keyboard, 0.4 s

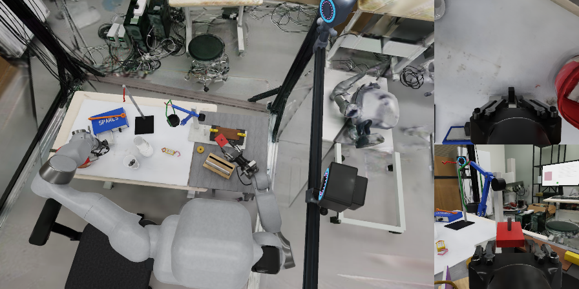R 55 1151 444, -63 18 76, 77 3 64, 52. L -655 1244 461, -11 96 28, -94 0 -35, 12. Camera 1294, 1 93 36, 100 -1 0

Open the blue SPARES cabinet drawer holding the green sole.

R> x41 L> d3 s7 x12
